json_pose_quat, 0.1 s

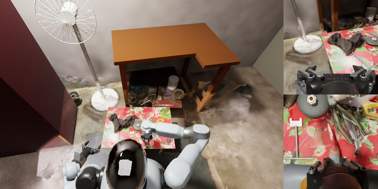R 349 -81 46, 1 1 -100, 7 -100 -1, 31. L 301 329 134, 80 -19 -57, -25 -97 -2, 102. Camera -117 -50 1281, 63 1 -78, 1 -100 0
{"right": {"position": [0.349, -0.081, 0.046], "rotation": [0.005, -0.999, -0.035, -0.006], "gripper": 0.031}, "left": {"position": [0.301, 0.329, 0.134], "rotation": [0.050, 0.879, -0.117, 0.459], "gripper": 0.102}}

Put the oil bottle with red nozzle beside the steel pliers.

{"right": {"position": [0.344, -0.081, 0.033], "rotation": [0.006, -0.999, -0.033, -0.003], "gripper": 0.000}}
